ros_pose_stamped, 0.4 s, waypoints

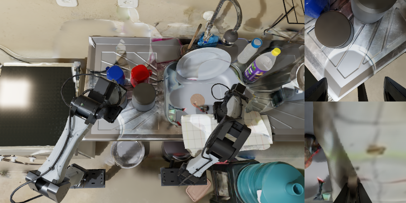R 270 -405 18, -7 2 -100, -100 -3 7, 9. L 262 86 234, 27 -20 -94, -60 -80 -1, 61. Camera 0 -4 1148, 30 -7 -95, -2 -100 7
right_pose: {position: {x: 0.2703, y: -0.4050, z: 0.0182}, orientation: {x: 0.718, y: -0.695, z: -0.030, w: 0.017}}
right_gripper: {position: 0.0087}
left_pose: {position: {x: 0.2617, y: 0.0859, z: 0.2339}, orientation: {x: 0.934, y: -0.313, z: 0.162, w: 0.051}}
left_gripper: {position: 0.0612}

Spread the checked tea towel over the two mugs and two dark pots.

right_pose: {position: {x: 0.2721, y: -0.3427, z: 0.0349}, orientation: {x: 0.704, y: -0.710, z: -0.007, w: 0.001}}
right_gripper: {position: 0.0000}
left_pose: {position: {x: 0.2628, y: 0.0366, z: 0.2181}, orientation: {x: 0.905, y: -0.394, z: 0.147, w: 0.055}}
left_gripper: {position: 0.0506}
